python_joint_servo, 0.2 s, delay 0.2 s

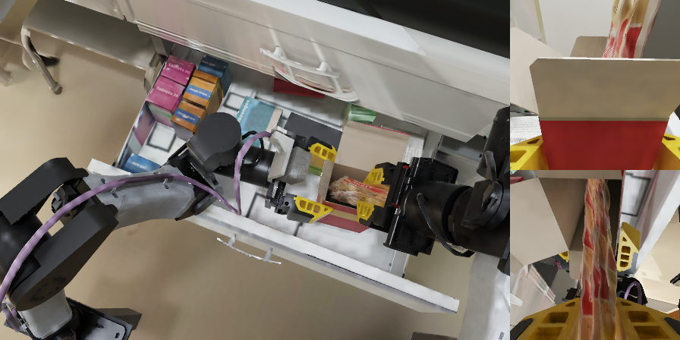R joints -1 96 110 -92 -32 86, 316 -147 296, 18 52 -83, -97 -5 -25, 18. L joints -27 113 53 59 59 0, 343 -107 188, 7 -100 0, -100 -7 0, 62. Camera 145 -63 806, 28 11 -95, 36 -93 0
right.servo_j([-0.018, 1.672, 1.918, -1.608, -0.554, 1.495])
right.gripper.move(0.018)
left.servo_j([-0.473, 1.968, 0.932, 1.038, 1.024, 0.000])
left.gripper.move(0.062)

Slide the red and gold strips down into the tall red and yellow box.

right.servo_j([0.006, 1.844, 1.906, -1.565, -0.496, 1.684])
right.gripper.move(0.014)
left.servo_j([-0.473, 1.988, 0.919, 1.054, 1.025, -0.009])
left.gripper.move(0.059)
